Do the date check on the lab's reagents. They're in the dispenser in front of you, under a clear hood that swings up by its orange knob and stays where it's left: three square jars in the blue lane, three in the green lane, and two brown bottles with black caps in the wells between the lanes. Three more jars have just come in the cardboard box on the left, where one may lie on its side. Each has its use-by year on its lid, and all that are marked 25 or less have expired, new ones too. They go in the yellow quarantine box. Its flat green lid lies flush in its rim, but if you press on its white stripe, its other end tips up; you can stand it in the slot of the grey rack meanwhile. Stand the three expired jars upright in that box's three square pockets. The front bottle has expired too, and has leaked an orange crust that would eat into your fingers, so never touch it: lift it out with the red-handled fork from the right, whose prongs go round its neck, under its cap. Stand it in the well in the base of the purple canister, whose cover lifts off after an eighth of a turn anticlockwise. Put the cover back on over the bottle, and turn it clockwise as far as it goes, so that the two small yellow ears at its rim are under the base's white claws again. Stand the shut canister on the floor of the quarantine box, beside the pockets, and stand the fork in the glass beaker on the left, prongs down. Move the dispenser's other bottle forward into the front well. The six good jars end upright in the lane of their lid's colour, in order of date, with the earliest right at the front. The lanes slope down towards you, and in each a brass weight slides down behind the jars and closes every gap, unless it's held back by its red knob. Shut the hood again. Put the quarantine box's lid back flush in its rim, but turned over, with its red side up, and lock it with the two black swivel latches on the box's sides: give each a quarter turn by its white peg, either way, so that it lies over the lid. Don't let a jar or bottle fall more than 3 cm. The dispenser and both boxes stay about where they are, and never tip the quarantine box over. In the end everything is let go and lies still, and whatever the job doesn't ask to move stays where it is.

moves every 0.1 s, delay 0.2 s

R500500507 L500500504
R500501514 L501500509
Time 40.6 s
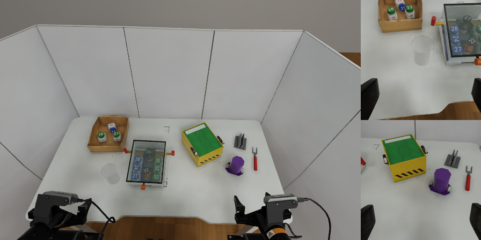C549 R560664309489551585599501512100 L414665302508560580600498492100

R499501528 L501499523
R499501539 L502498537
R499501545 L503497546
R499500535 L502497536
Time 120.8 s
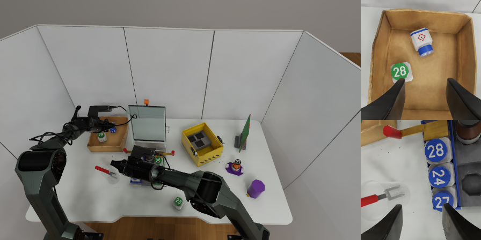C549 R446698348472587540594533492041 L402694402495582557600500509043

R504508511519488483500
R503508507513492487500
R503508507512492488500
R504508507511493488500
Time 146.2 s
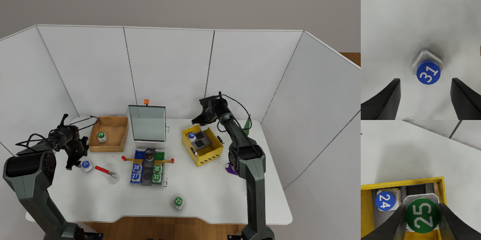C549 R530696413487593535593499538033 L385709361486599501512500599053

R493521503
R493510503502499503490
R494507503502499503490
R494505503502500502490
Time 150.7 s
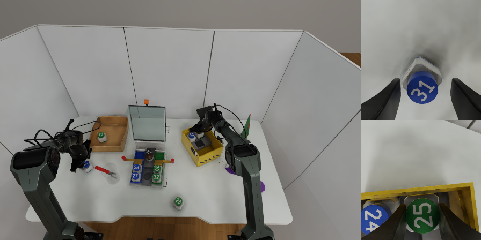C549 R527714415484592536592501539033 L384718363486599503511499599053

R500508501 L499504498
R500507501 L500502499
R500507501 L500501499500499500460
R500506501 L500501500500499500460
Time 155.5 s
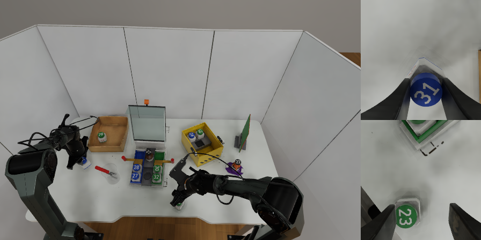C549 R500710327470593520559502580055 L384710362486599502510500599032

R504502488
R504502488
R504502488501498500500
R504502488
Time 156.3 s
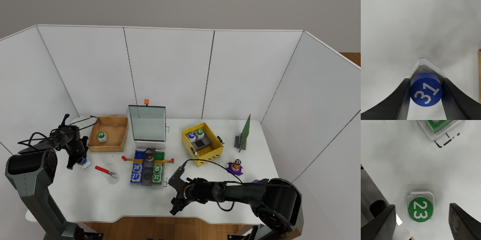C549 R500712321470593519557502582055 L384710362486599502510500599032

R505498497
R504498497
R503499498
R503500498
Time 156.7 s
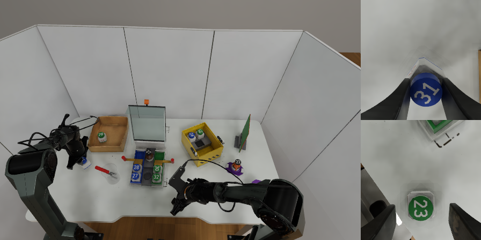C549 R500712321469593520557501582055 L384710362486599502510500599032

R503501499
R502501499
hold
hold
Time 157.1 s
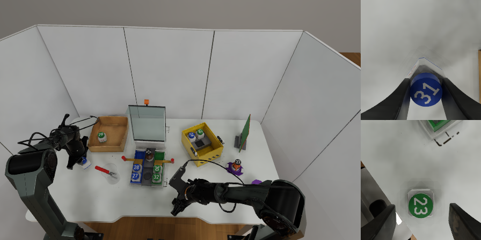C549 R501712321470593520557501582055 L384710362486599502510500599032

hold
R499507500499499500500 L507488507504503500490
R499514499 L514477515508505501490
R498520499 L519468521512506501490
R498517499 L516475518510505501490
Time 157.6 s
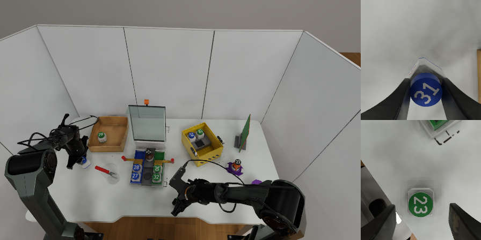C549 R501712320470593519556501583055 L384709363486599503511498599032

R497516501 L517474518510505501490
R497517502 L519471519512506501490
R498519503 L523464521514507501490
R499515502 L517473517511505501490
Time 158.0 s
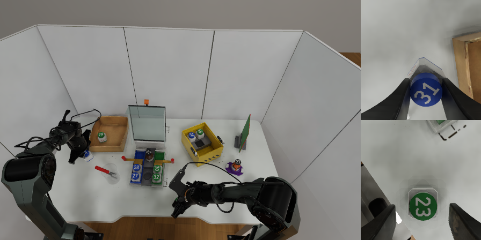C549 R500717320470594518556502583055 L389701367485598514517489598032

R499511502 L517472516511505500490
R498508503 L519469515512505500490
R499508503 L524462517514507500490
R499507502 L527459517515507500490
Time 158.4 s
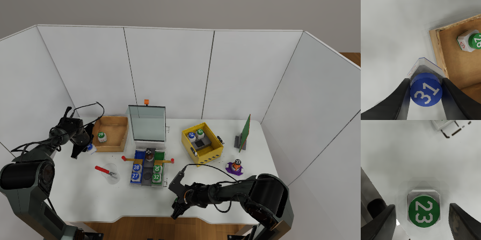C549 R500720320470593518555502583055 L394692371485596525523479595032

R499505502 L528458515515508500490
R499504502 L528459513515508499490
R500504501 L520471510511505499490
R500504501 L524473505511506499490
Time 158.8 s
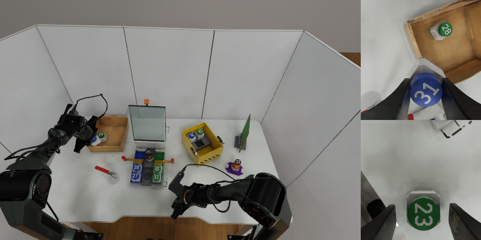C549 R500721320470593519556502583055 L403679375487591540531465588032

R500504501 L530473501511508499490
R500503501 L536470498512510498490
R500502501 L539478491510511498490
L540487485508512498490
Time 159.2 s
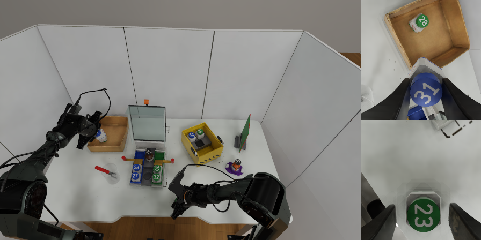C549 R500722320470593518556502583055 L411670376491586551538456581032

L541493481506512498490
L540498478505512498490
L539500476505513498490
L538501474504513498490
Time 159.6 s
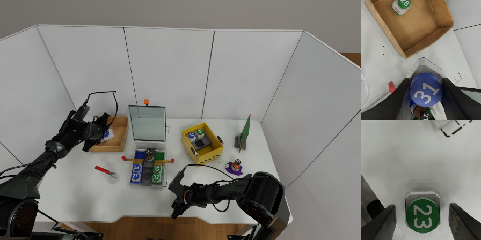C549 R500722320470594518556502583055 L423667369500582557548450573032

L526500483504509498490
R500500500500499500460 L525501482504509498490
R500500500500499500460 L527502478504510497490
R500500500500500500460 L532504472504512497490
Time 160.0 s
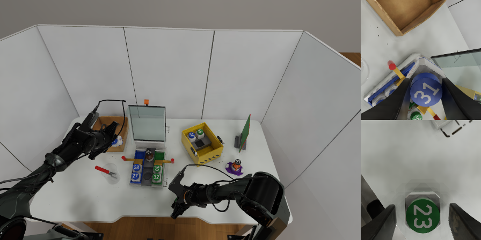C549 R500722320470594518556502583049 L431668362507581558555448566032

R500500500500500500468 L523503481503509497490
R500495500500500500468 L521508481502509498490
R499491499500500500468 L522513478501510499490
R499487499 L526518472500512499490
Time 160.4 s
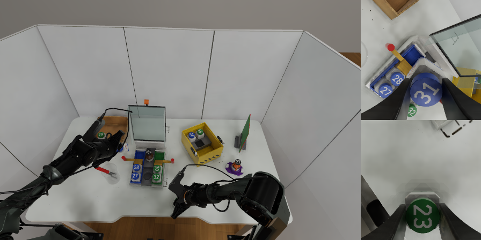C549 R500722320470593518556502583033 L438669354514580559561446558032

R499482500 L523526474497511500490
R497478501 L519531478495509502490
R495476502 L517535480494508503490
R495481501 L512525488495505502490
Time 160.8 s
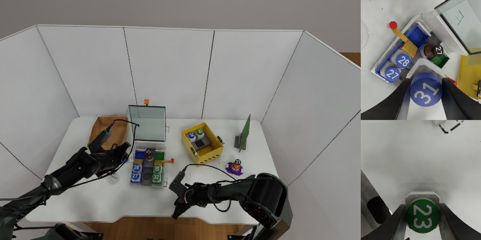C549 R501720320471594517556502583033 L444676346520581554568448552032

R496476511501501501490 L509529489494505503490
R498470521501503501490 L506534488493505505490
R499463529501505501490 L507542484491506506490
R499471522501504501490 L506532488493504505490
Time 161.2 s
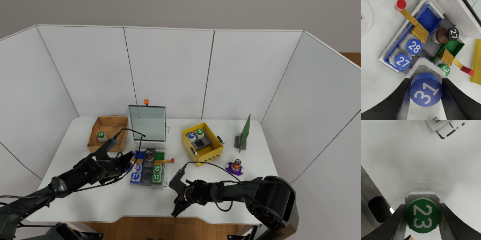C549 R501716321472594518557501582033 L447684341520586548572454552032

R501471522501504501490 L504531487493504505490
R503470525500504501490 L503534485492504505490
R504465531500505501490 L501541480491505507490
R501472522501503501490 L501530485493504505490
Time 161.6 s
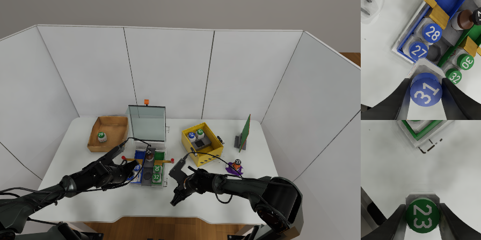C549 R501708329473595519561501579033 L448694336517591539577463552032

R504473523501504501490 L501517492496503503490
R507473527500505501490 L502507499
R509470533500505501490 L503505500
R511472536500506501490 L503514503
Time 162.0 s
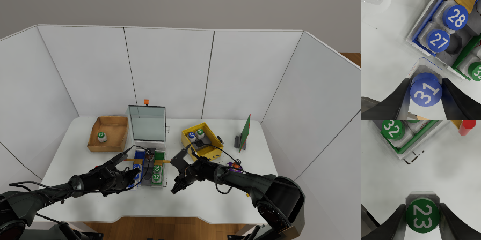C549 R503700339475595520566501575033 L447702332514594531580471552032

R513476536500505500490 L503523507
R515479535500506500490 L502529509500500500490
R515480536500505500490 L500521507
R515479536499505500490 L499512504
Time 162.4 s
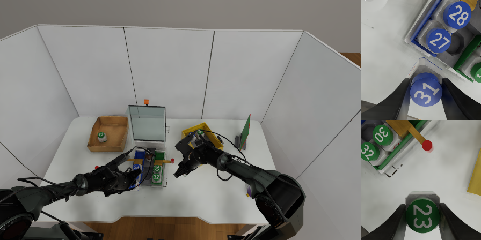C549 R506693350476594522571501570033 L448706333514594531581471551032

R514479536499505500490 L499505501
R515479536499506500490 L498504500
R515480536499506500490 L498504499
R515481535500505500490 L498504499
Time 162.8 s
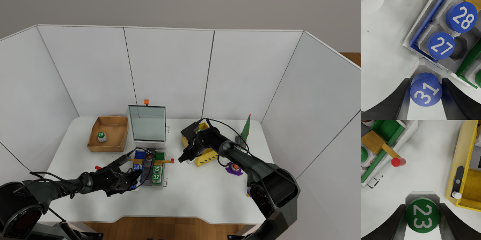C549 R511688363478595523576501565033 L449709334514594531581471551032

R516486536500505500490 L498503500
R516490538500506500490
R515493534499506500490
R515500533499506500490
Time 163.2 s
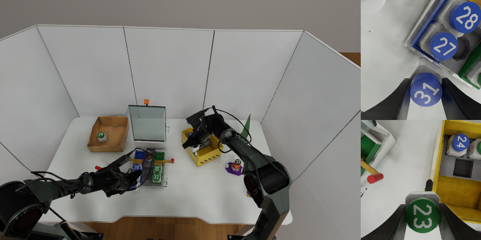C549 R517685375481595524580501559033 L448710334514594531581471552032

R515506533499506500490
R515508532500505500490
R515512532500505500490
R516513532500506500490
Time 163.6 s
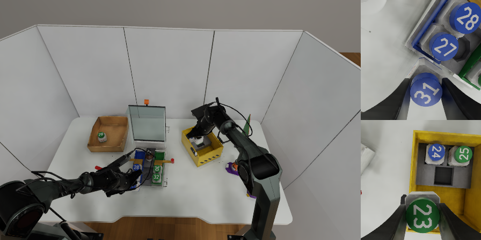C549 R522687387483596524585501553033 L448710334514594531581471552032

R516513533501506500490
R511506522501504500490
R505499511
R499504505
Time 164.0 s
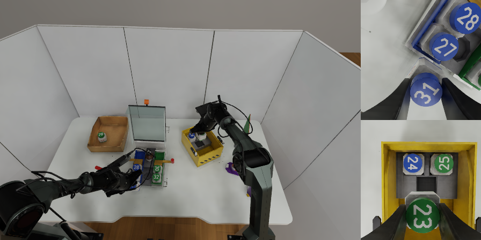C549 R527694398486596524588501547033 L448710334514594531581471552032

R497514503
R496522504
R496524503
R496519503
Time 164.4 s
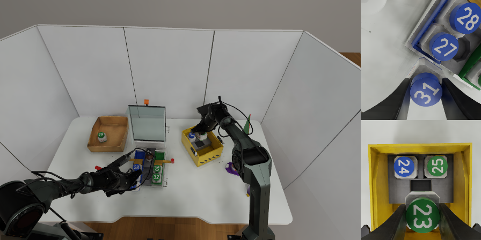C549 R528700400486596525589501546033 L448710334514594531581471552032

R497509503
R497505503
R497504503
R497505503
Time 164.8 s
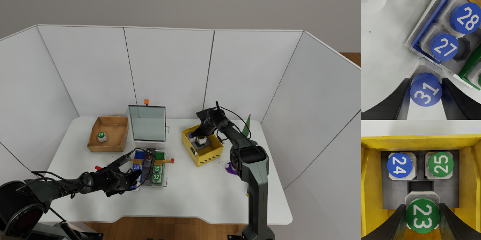C549 R528706400486596524589501545033 L448710334514594531581471552032

R497505502
R497505502
R497504502
R497504502
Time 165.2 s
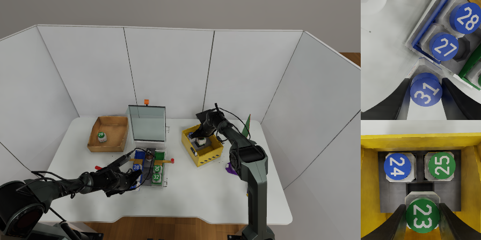C549 R528709400487596525589501545033 L448710334514594531581471552032

R497501502
R497499501
R497496501
R497495501
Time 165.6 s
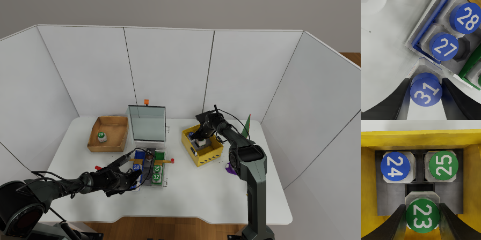C549 R528711400487596525589501545033 L448710334514594531581471552032

R497495501
R497495501
R497495501
R498496501
R498496501
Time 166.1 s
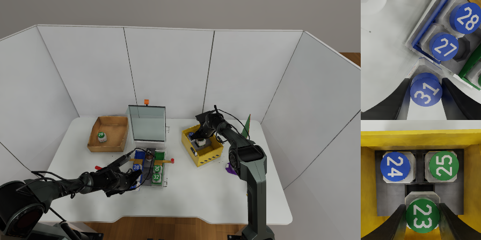C549 R528712400486596525589501546033 L448710334514594531581471552032

R498496501
R499496501
R499497501
R500497501
R500497501
R500498501
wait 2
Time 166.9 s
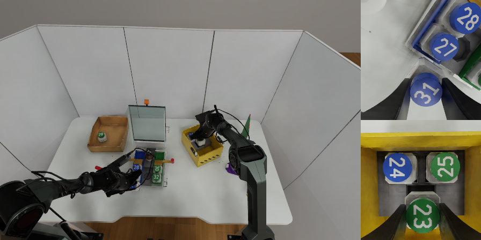C549 R527711400486596525589501546033 L448710334514594531581471552032

hold
R499502501 L500499504
R498504502499499500490 L499498509500501501490
R497507502 L501494522
R498510502 L503490535
R499513499 L503489533
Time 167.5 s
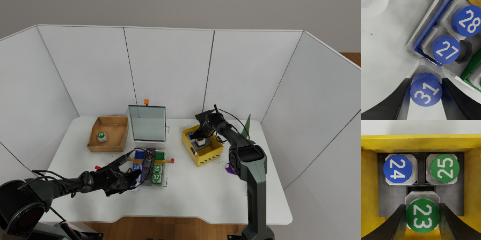C549 R527710401485595526589501546033 L447710336513594531581473551032

R499514499 L504489530
R499512501 L504491519
R499511502 L504493511
R499511502 L504494507
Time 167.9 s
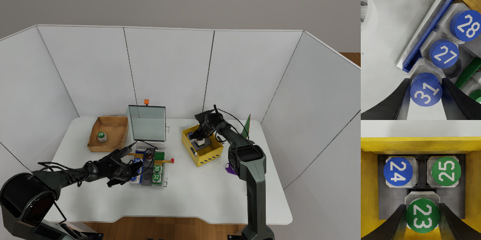C549 R527712401485596526588501547033 L447709344512595529582474551032

R499512502 L504494506
R499513501 L501499507
R499514500 L499504508
R499512500 L497508508502500500490
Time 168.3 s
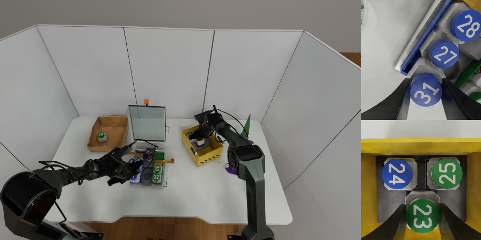C549 R526713402485596525588501547033 L447709344512595529582474551032

R499510499 L497510508
R500510498 L501513505502498507490
R500510498 L505515502501497514490
R500510498 L506512500501496516490
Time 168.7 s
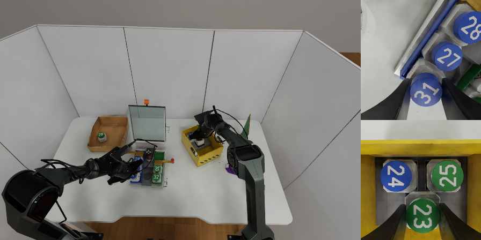C549 R526714402485595526588501547033 L446712346511595530582474552032

R500510498 L505509500501496515490
R500509498499500500514 L502505499501497510490
R500509498499500500510 L500502498500498506490
R500508498499500500508 L499501498500499503490
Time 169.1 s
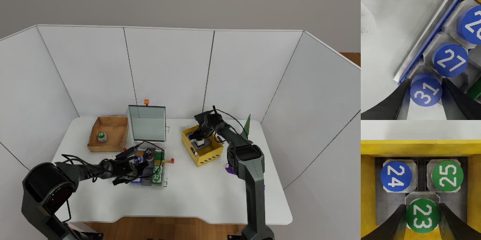C549 R526714403485595526588501547033 L449715347497595531583485554032

R501505497 L499501499
R501500498
R501498499
R501483498
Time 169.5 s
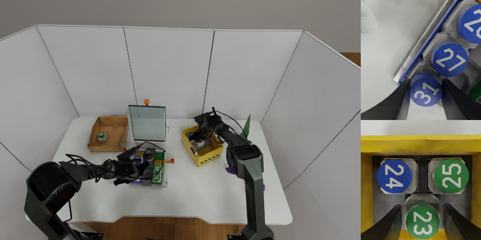C549 R526716402485596525588501547043 L449715347494595532583487554032

R501468498
R501460499
R509461490501500500504
R516469478
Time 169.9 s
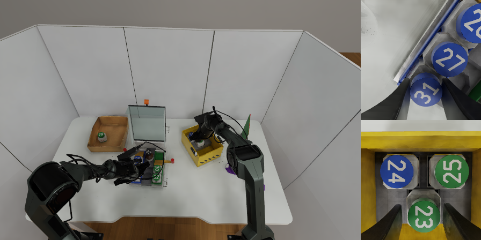C549 R526714401485596523588502547043 L449715347493595532583488554032

R523477468
R519485476
R521486477503501500505
R522485475503501500505
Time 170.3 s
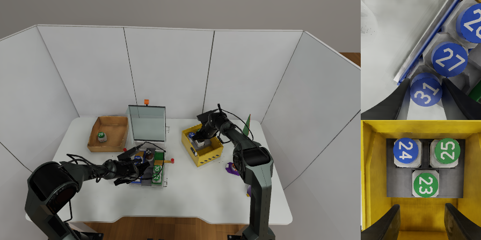C549 R530705394485596523588502548046 L449715347493595532583488554032

R525483470503501501500
R520485479
R521487479503501501506
R524488476503501500506
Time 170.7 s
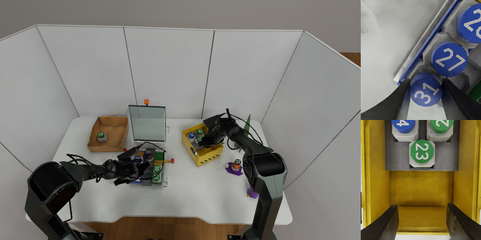C549 R537702383485596523588502548050 L449715347493595532583488554032

R528488470
R522490479
R523492479502500500505
R526493477502500500505
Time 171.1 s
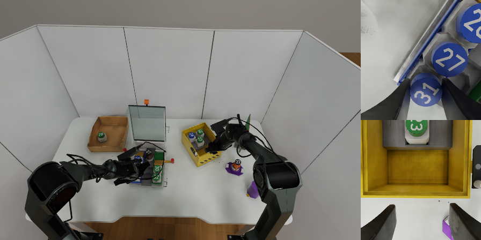C549 R544700375485596524588502548055 L449715347493595532583488554032

R530493471
R524494479
R524495479502501500505
R527496477502501500505
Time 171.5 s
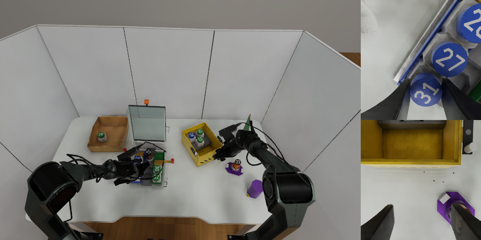C549 R551698367485596524588502548059 L449715347493595532583488554032

R531496472
R524496478
R524497478502500500505
R527498475502500500505
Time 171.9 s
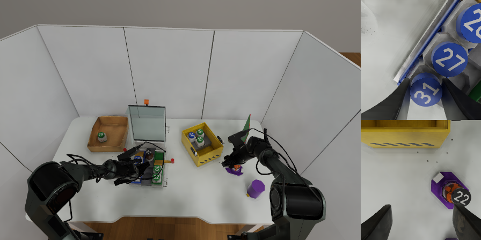C549 R560698359485596525588502548064 L449715347493595532583488554032

R531498470
R523498477
R524502479500499501506
R528506478500499501506
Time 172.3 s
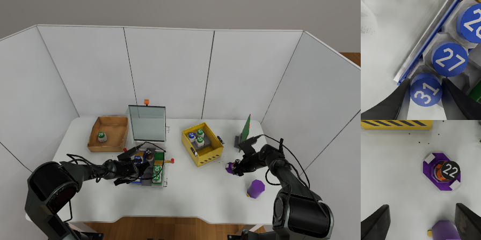C549 R570698350485595527588501547068 L449715347493595532583488554032

R531509476
R522506481
R519507486501499500505
R518507490501500500505
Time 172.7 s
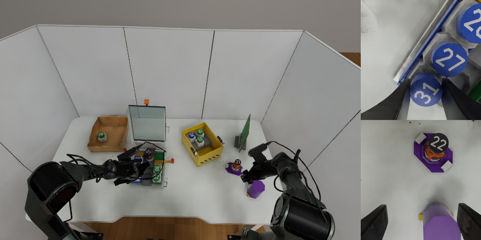C549 R578700345484595527588501548073 L449715347493595532583488554032

R518508491
R515509492
R513509493
R510508494
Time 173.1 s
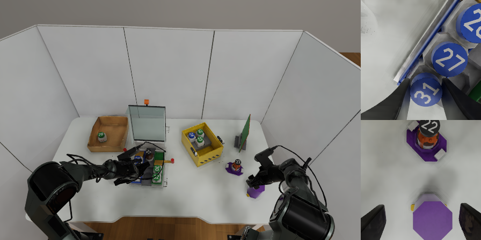C549 R584703341484595528588500548077 L449715347493595532583488554032

R509507495
R508506496
R508506496
R508506496
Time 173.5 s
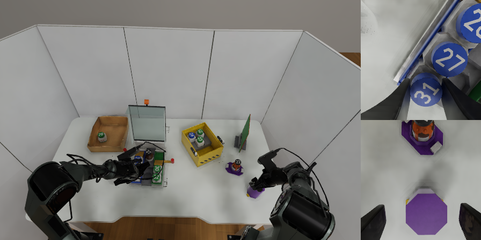C549 R587704340484595528587500549077 L449715347493595532583488554032

R506505496
R504504497
R502503498
R501502498
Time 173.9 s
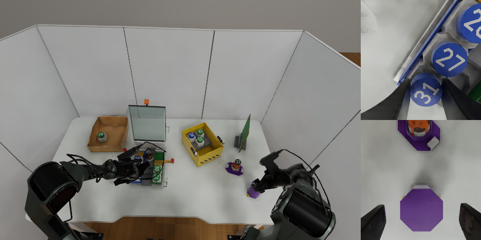C549 R589706339484595528587500549077 L449715347493595532583488554032

R501502498
R501502498
R500502499
hold
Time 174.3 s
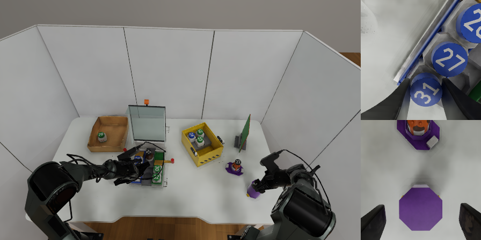C549 R590706339484595528588500548077 L449715347493595532583488554032

hold
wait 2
R500513499 L500500500500500500514
R500527498 L500500500500500500510
R500529498 L500488497500500500508
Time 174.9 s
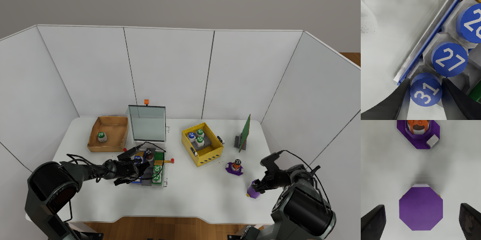C549 R589707339483595528588501548077 L449715347493595532583488554033

R502523500 L502475495
R503517501 L503473504501507500500
R503516501 L505475514501514501500
R501511501 L506479522502519502506
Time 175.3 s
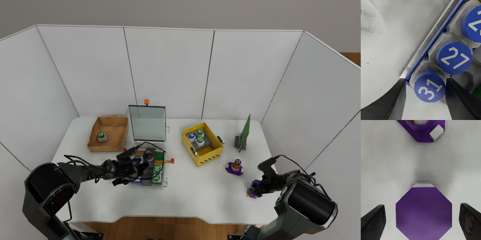C549 R589715338483595527588502548077 L448713346491595530584491554042

R501505501 L506480526503521502506
L506481526503522502506
L506482526502522502500
L506483526502522502505
